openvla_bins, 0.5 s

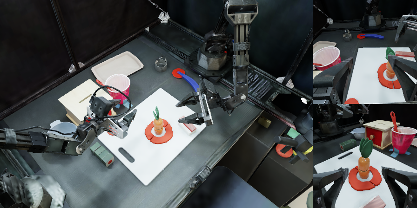R 86 33 933, -94 26 21, -6 -76 65, 61. L -101 9 859, 60 -52 61, 79 50 -35, 62. Camera 867, 0 -62 -78

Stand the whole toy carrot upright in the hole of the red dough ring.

128 128 128 128 128 128 255 128 128 128 128 128 128 255
